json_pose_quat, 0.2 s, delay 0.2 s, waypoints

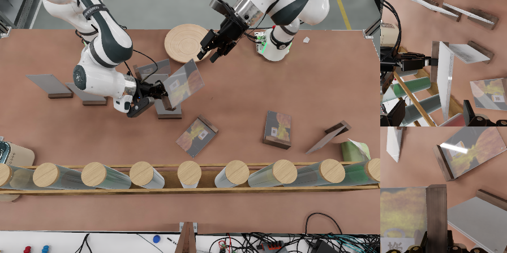R 442 -98 272, -26 57 -78, 25 -74 -63, 24. L 383 72 433, 32 -60 -74, -36 65 -67, 76. Camera 874 19 1046, -35 0 -94, -1 100 0
{"right": {"position": [0.442, -0.098, 0.272], "rotation": [0.323, -0.928, -0.163, 0.082], "gripper": 0.024}, "left": {"position": [0.383, 0.072, 0.433], "rotation": [0.085, -0.231, 0.903, -0.352], "gripper": 0.076}}

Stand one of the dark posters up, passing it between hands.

{"right": {"position": [0.447, -0.064, 0.290], "rotation": [0.371, -0.901, -0.205, 0.088], "gripper": 0.000}, "left": {"position": [0.375, 0.088, 0.438], "rotation": [0.086, -0.211, 0.900, -0.372], "gripper": 0.075}}
